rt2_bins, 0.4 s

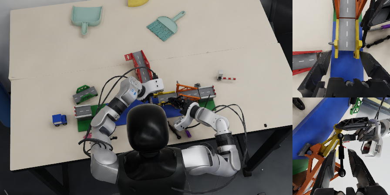R 305 -118 90, 67 65 -36, -3 50 86, 26. L 334 -64 57, 4 -60 -80, -100 -7 0, 66. Camera -355 48 1332, 48 -5 -87, -10 -100 0

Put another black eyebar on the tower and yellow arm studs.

0 115 115 134 128 128 128 173 127 140 144 128 128 128 52
